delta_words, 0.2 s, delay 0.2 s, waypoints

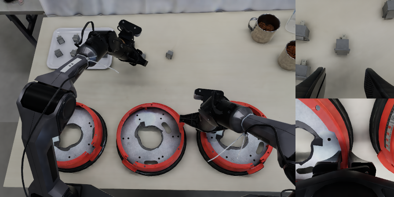R 131 797 231, 3 100 9, -99 2 16, 12. L -99 769 489, 26 90 35, 81 -1 -58, 45. Camera 853, -6 92 39, 100 7 0

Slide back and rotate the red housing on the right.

R right 31 away 8 tipaway 1 ccw 21 close 5 L left 1 up 1 tipaway 0 close 1
